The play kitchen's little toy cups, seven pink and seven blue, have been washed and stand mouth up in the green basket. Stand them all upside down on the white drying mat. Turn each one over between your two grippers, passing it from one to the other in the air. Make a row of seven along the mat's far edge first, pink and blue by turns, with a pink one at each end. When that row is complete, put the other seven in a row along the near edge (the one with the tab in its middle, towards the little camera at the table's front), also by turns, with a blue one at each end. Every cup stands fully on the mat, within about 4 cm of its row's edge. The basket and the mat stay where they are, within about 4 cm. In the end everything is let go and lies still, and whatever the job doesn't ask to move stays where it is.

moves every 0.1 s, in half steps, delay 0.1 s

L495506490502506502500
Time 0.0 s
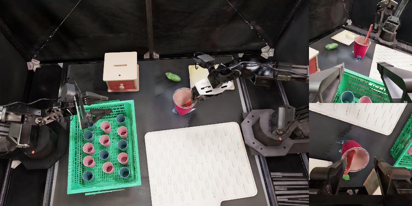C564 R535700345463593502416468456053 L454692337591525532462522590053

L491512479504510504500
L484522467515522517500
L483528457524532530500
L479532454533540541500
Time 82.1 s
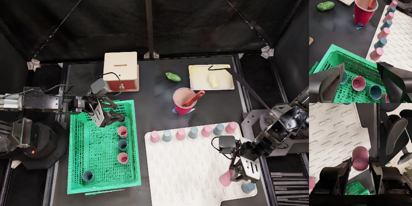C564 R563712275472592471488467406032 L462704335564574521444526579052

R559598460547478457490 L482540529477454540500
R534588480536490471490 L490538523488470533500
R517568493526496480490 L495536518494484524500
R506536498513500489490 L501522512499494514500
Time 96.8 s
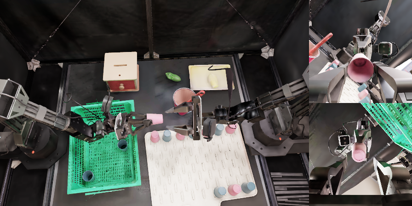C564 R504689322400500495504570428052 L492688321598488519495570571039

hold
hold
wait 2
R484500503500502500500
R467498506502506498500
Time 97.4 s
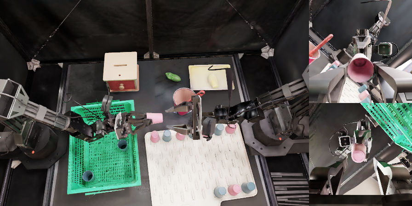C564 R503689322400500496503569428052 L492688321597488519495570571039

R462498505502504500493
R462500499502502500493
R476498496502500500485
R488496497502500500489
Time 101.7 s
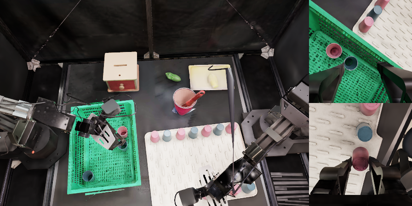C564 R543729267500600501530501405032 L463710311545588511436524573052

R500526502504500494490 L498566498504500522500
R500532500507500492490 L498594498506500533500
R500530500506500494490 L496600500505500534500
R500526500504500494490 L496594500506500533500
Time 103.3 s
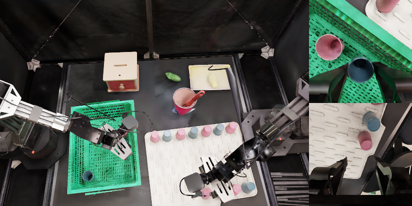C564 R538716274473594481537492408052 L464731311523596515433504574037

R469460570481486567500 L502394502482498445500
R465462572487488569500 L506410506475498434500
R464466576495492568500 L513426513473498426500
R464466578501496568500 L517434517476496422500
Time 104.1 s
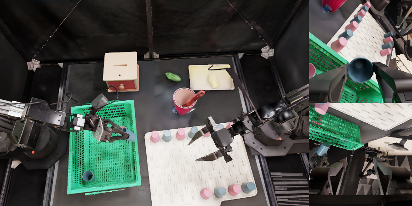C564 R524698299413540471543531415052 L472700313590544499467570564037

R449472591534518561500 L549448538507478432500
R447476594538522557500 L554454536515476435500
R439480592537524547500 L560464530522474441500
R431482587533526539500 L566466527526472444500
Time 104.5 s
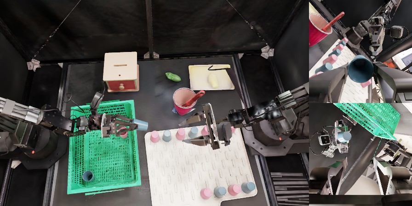C564 R514690313401509486517562423052 L482691319599505513488575565037

R437492562520520522500 L561474521521478459500
R445494540509512513500 L551482516512484475500
R466502520502506504500 L527492508507492488500
R483506511 L510496505504496496500
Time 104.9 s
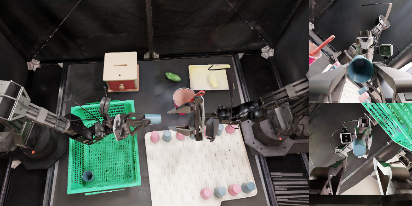C564 R505688321400499494504570428052 L492689322596485523495571570037

R493508508
R497508508 L498496502
R497510508 L496498502
R495510508 L496498502
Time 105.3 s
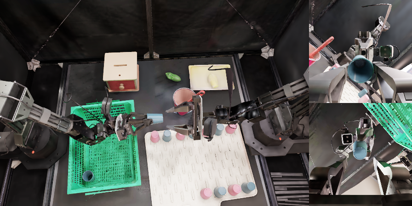C564 R505688321400499494503570428052 L492688322596484523494571571037

R498508506
R498502504
hold
hold
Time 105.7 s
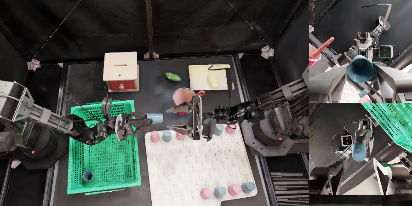C564 R504689322400500495503570428052 L492688322596484523494570571037

hold
hold
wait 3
R486502505500502500500
R467502508500506498500
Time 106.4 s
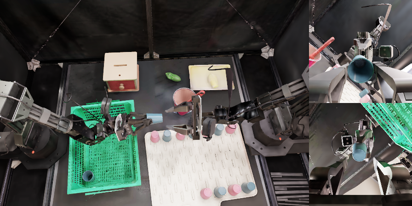C564 R503689322400500496503570428052 L492688322596484523494570571037

R461504507500506498493
R462502499500502500493
R476502498500500500485
R490500499500500500489
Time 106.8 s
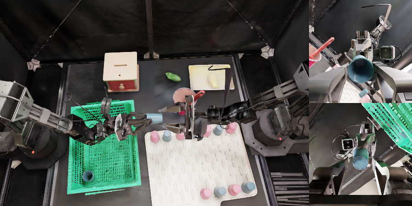C564 R497690323400500498501570428038 L492688322596484523494570571037

R498500498500498500484
R500500498500500500488
R498500498500500500493 L500498500500500498514
R498500498500500500493 L500498500500500498507
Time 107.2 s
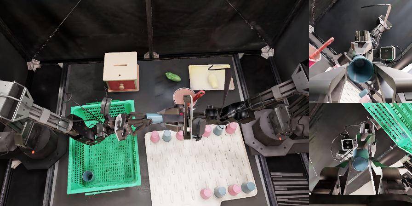C564 R497689323400500498501570429031 L492688322596484524494570571041

R514500497498498500493 L488504497500502502512
R531502494 L474508494500502504506
R551510462491488487490 L453516489505506518505
R563522432482480477490 L435526487509510535500
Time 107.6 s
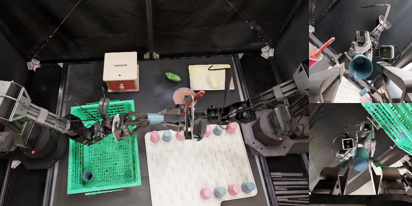C564 R501690320400504495506567426031 L486689321597490521492568573052

R563530406469474460504 L436532493518514549500
R559536404462476447500 L444540498524516558500
R555538408463482437500 L449546508530516560500
R549534409467484435500 L453550513533516563500
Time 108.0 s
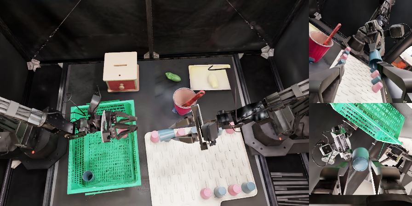C564 R511697305408533480533542416031 L476694319597519511480550584052

R545530405469490432500 L457554515533518565500
R543528409475494428490 L461552513533520565500
R545532405484500421490 L469546516531524564500
R545538405490504417504 L473540516529524566500
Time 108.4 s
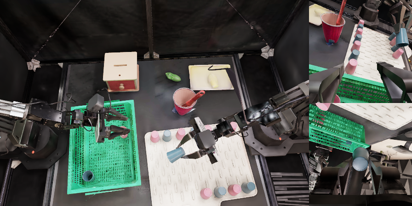C564 R518702289431567471545509411031 L469704320584554506479521595052

R543542409504508416500 L475542518527526568500
R543540411512512417500 L477540518525528570500
R543546413522516419500 L481542519521530572500
R542548415530516424500 L481540519519530574500
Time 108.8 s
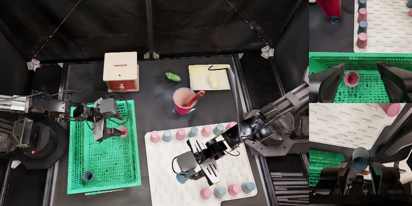C564 R525711274471594483535494406031 L464711322555584503495499600052

R537576429533510436500 L485544517513528569500
R532598440534504448500 L485546517509526567500
R521586465524500468500 L493542516504516548500
R511564483515498481500 L497538512501506534500
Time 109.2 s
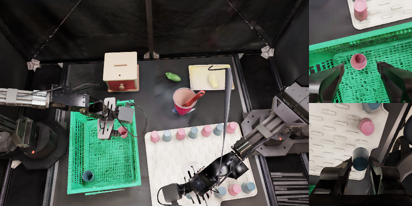C564 R530727265500600501530501405031 L461719323523597503513494599052

R502528494507498492500 L501522508499500518500
R502506498 L504508506499498508500
R500494498 L508500507
R500490498 L508500507
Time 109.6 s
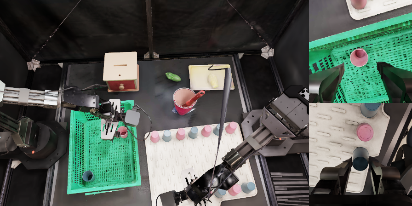C564 R530730265503600503530502405031 L460721324517598503514494599052

R500492498 L508502507
R500492498 L508500507
R500492498 L504500504
R502494498
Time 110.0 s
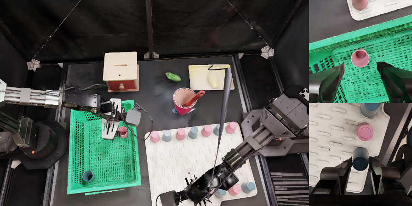C564 R530730265503600503530502405031 L461721324517598503514494599052

R502494498
R502494496
R500494498
R500494500
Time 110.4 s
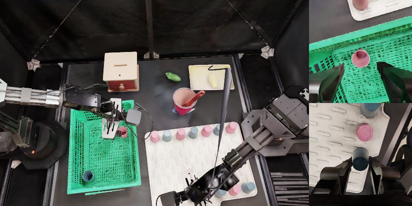C564 R530729265503600503530502405031 L461721325517598503513494599052

R500494500
hold
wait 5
R500512500 L500514500500500504500
R502522502502500496500 L500528500499500508500
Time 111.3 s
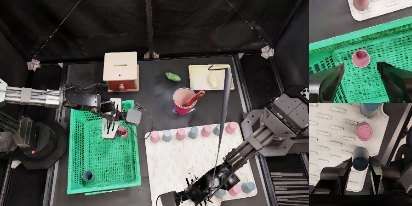C564 R529729265502600502530502405031 L461722324515599503513495599052

R502530502504500494500 L500546500499500516500
R504540504507500492500 L502558500499500520500
R504540502507500492500 L500554500499500518500
R502536502505500492500 L500544500499500514500
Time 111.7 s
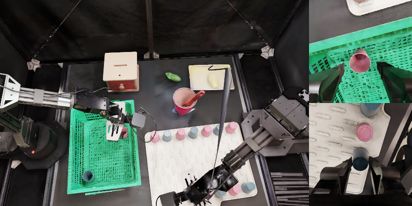C564 R530733265505600505531503405031 L461732324505600502513497599052

R500526500504500496514 L502532500499500510500
R498518500 L500524500499500508500
R500514500502500498511 L502512502500500504489
R500514500 L500504500500500502489
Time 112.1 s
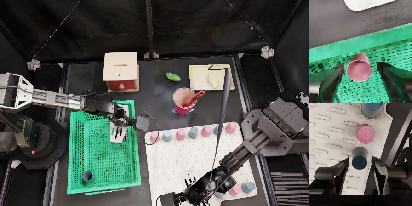C564 R530734265505600505531504405045 L461736324500600502513498599048

R498498498500500500500 L500500500500500500483
R498480498496500504500 L500498500500500500489
R495442512489504515500 L500484500500500494493
R492408522480508525500 L500466500501500490493
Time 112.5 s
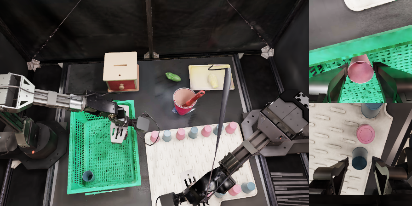C564 R530732265503600504530503405045 L461736324500600502513498599039

R489406547471520538507 L502426500504502474493
R483420567465530546507 L500396500505502464490
R480438575460534551500 L504394498508510446490
R480448575460536553500 L510406497511516433490
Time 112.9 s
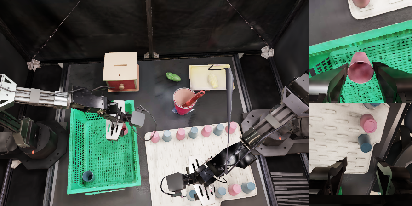C564 R527715275471594483515487402052 L463719325526596504514492599039

R481456573460536553500 L516426495517520427490
R482460575460534553500 L519436493520522425504
R480464579460534553500 L525442488523526428500
R478466583462536553500 L529442486525526428490
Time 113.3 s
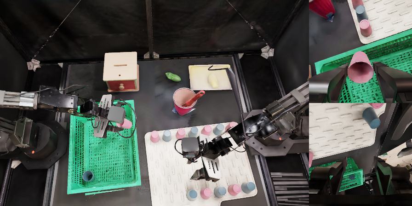C564 R523706287437572471503464407052 L467707325567574509518472594039

R475462588460540555500 L539440483529524428490
R475462594462540557500 L547438481533524426490
R468460606459542561500 L558442478539524429490
R461460615459544561500 L564446479541520431490
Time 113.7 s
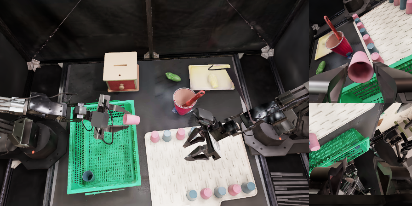C564 R517696302409534476499441420052 L476695323593534509512445583039

R451458621466540560500 L572458481539514437490
R445464622472538554500 L577464484534512440490
R445482590483528535500 L569478485523508460490
R450498556493518516500 L559482490514504475490
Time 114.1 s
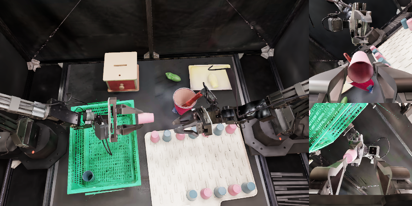C564 R509689319400504491503429430052 L488690321600504508497430572039

R466504524498508504500 L535490491507502488490
R481506513 L515494491502502494490
R491510509 L505498490
R493508510 L503498492
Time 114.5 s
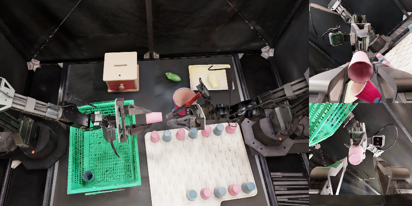C564 R505688321400501494504428431052 L492689321600499508494429570039

R495510510 L501500492
R495510508 L501498492
R498508506 L501498492
R500504502 L500500494
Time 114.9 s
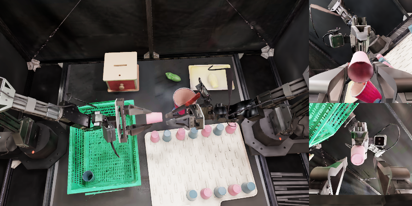C564 R504689322400502494503428431052 L492689321600499507494429570039

hold
hold
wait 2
R484500503
R466500503502502500500 L500500502500500500504
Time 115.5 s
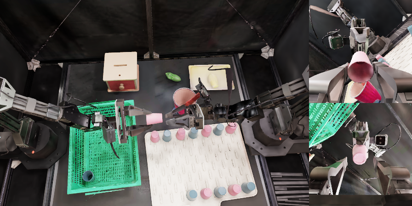C564 R503690322400502495502428431052 L492689320600499507494429570039

R458500501502502500493 L500500500500500500490
R460500499500500500493 L500500500500500500493
R476500496500500500485 L500500500500500500493
R488498499500500500489 L500500502500500500493
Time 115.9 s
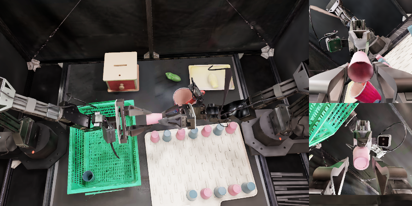C564 R497690322400502496502428431038 L492689320600499507494429570039

R496498498500500500483
R498500498500500500488
R498500498500500500492 L500500502500500500514
R498500500500500500492 L500498502500500500506
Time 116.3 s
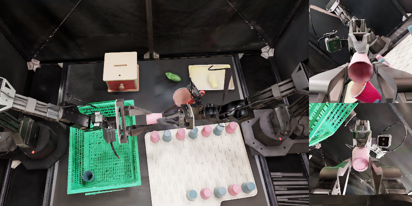C564 R497690322400501496502428431033 L492689320600499507494429570042

R508500499500500500492 L486500499500500500511
R516498499 L472502498500500502506
R532504480500494496490 L439504487487502507505
R545510461503488492490 L413508478477504512500
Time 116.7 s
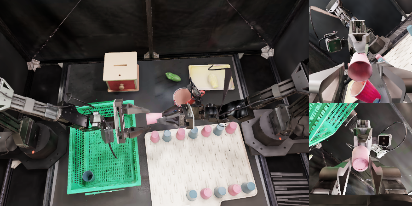C564 R499690322400503495501428431032 L486689319600501506496431572052

R545518433505480480490 L410514465457504519500
R541526413506476470490 L417520458442504524500
R537530408511474461490 L427526457434502529500
R533532408513472455490 L433528461432502531500
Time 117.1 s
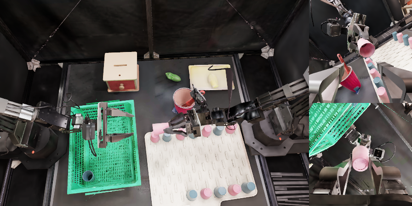C564 R505695308404523483497431427032 L472690313599515501505461592052

R526524416515474455490 L439530461431500533500
R522520417515476455490 L441532460435498533500
R522522417519476453490 L441534456437496535500
R522522417522474451490 L441534454437496537500
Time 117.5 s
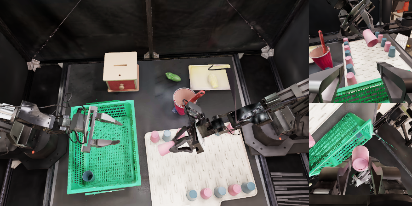C564 R509700295418551474489442419032 L463692306595532492507504600052

R522526415524474450490 L439536453435494543500
R520530415526474448490 L439536453434492547500
R520534417530476446490 L440532449438488554500
R520534419532476446490 L442528448442486558500
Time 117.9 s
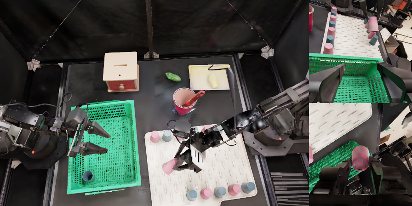C564 R512706281444579474486460409032 L452697297583552480492546588052

R520536423534478446490 L442528450453484563500
R519536427534478446490 L443528452457482567500
R519548427534478450490 L443530452465482572500
R520558425532478452490 L445534452470478576500
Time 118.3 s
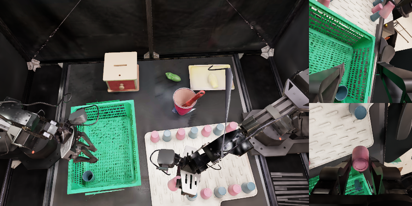C564 R514713270472595486488482402032 L443701290563572472464560572052

R516570445525486464490 L442540450482482577500
R512578469518492473490 L438546445492490576500
R505558486511496485490 L451546458500498556500
R500538494507498492490 L466544471505504538500
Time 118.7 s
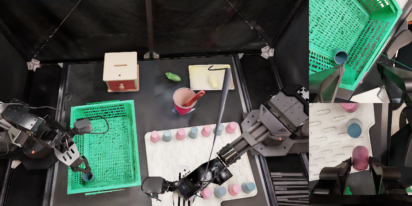C564 R516727264493600498492497400032 L434709282530590469435543562052

R500512496 L483528487505504518500
R502496494 L492514495503502508500
R500488494 L496504498
R500488496 L498504500
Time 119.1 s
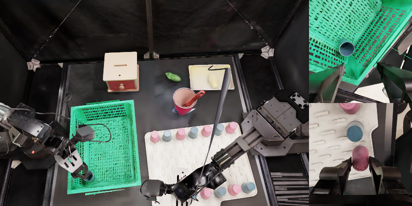C564 R516730264495600499492499400032 L432712280524592470433538564052

R502490494 L498504500
R502488494 L498504500
R502490496
R500490496
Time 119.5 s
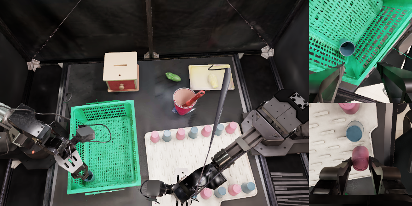C564 R517730263495600499493499400032 L432712280523593471433537564052

R500490498
R500490500
R498492500
R498492500
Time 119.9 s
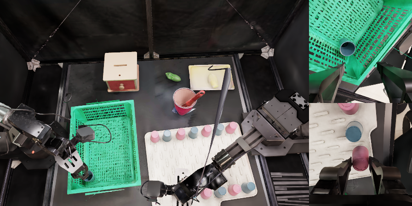C564 R517729263494600499493498400032 L432712280522593471433536564052

R498494500
hold
hold
hold
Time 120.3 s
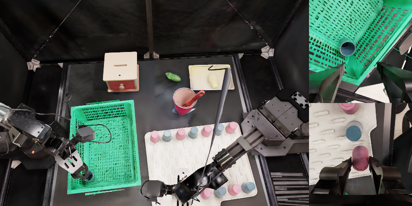C564 R517729263494600499493498400032 L432712280522593471433536564052

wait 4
R500512500502502498490 L500512500502500506500
R500522500502502496490 L498526500505500512500
R500534500504500494490 L496558502510500525500
R502546502505500492490 L496584502515500537500
R504546502505500492490 L496586502517500539500
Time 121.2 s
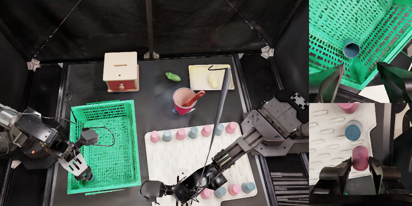C564 R516731263495600500492499400032 L431723280506597478428520566052

R504542502504500494490 L496578502515500535500
R502530502504500494514 L496560502512500527500
R504526502 L496546504509500521500
R504522502502500496510 L496532504507502513500
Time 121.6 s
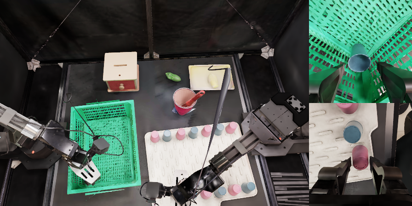C564 R516733263496600500492500400044 L431733280492598485426504567052

R504522502 L498524502503500508500
R506508502500500498500 L498514502502500506489
R506494502500500500500 L498506500500500502489
R505456514493498512500 L498500502500500502483
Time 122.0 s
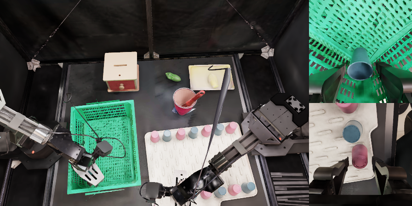C564 R516733263495600500492499400045 L431736280488598487426500567040

R504422526487496519500 L498500502500500500489
R500410548481484537507 L498486502496500496494
R499424568481474547507 L498472502495502490494
R496440576482468557505 L498436502488500473494
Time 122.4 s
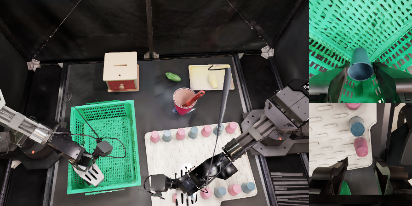C564 R516719268477597488504489401051 L432734279491598485426503567038

R498454578487468561500 L496410504483500463504
R501462574493470564500 L511398515482496447500
R499468574499474564500 L524402526482494439500
R498470576505478565500 L541420539487490431500
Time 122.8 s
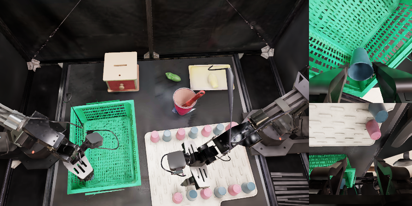C564 R515708282441576473532491406052 L435714281526593473433537564038

R498474578511482565500 L553434548491488427500
R498476578517486565500 L562446557499488426500
R498480578521490564500 L570452561505488426500
R496480576528494560500 L581454568511488429500
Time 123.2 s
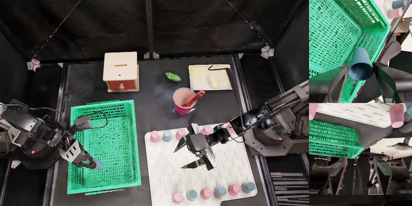C564 R514700294417548472541517410052 L446703290566571475452565558038

R494484576530500556500 L587456573515486433500
R494488578530506552500 L596460583521484437500
R492488580534510551500 L602462586524486440500
R490490579539514547500 L612464588526490444500
